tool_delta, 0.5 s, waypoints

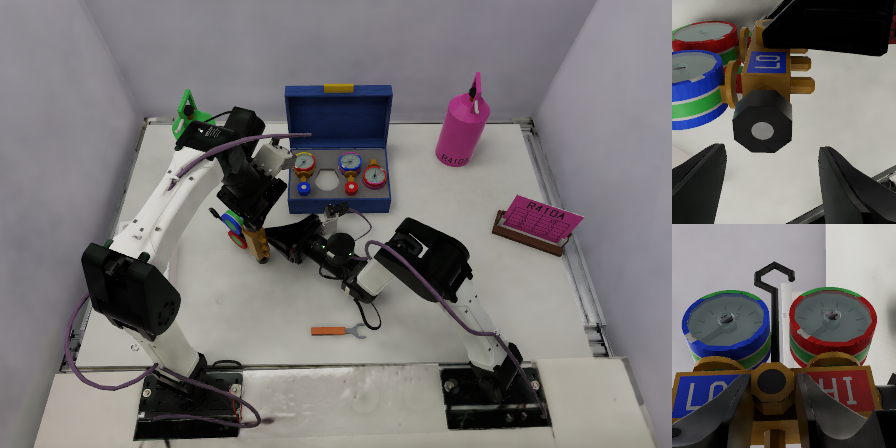R -144 853 495, -79 0 61, 0 100 1, 22. L -170 739 472, 18 96 20, 76 0 -65, 47. Camera 939, 0 85 52, 100 0 0

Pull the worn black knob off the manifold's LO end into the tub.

R498503499498499500478 L502495522499504502501
